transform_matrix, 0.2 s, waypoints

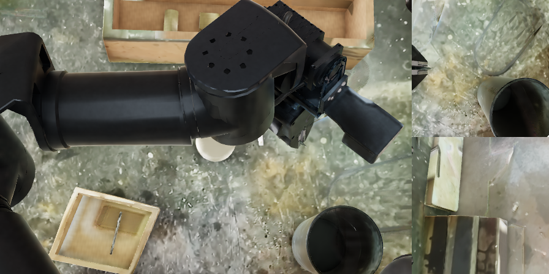R 565 -226 113, 95 16 -28, 16 -99 -2, 107. L 306 17 122, -25 -20 -95, -69 72 3, 5. Camera 154 192 842, 20 -7 -98, -1 -100 7
right matrix: 0.278 0.156 0.948 0.565 0.023 -0.987 0.156 -0.226 0.960 -0.021 -0.278 0.113; gripper: 0.107
left matrix: -0.675 -0.694 -0.249 0.306 -0.667 0.719 -0.195 0.017 0.315 0.034 -0.949 0.122; gripper: 0.005

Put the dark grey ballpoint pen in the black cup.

left matrix: -0.545 -0.636 -0.546 0.227 -0.468 0.771 -0.431 -0.016 0.695 0.020 -0.719 0.202; gripper: 0.000
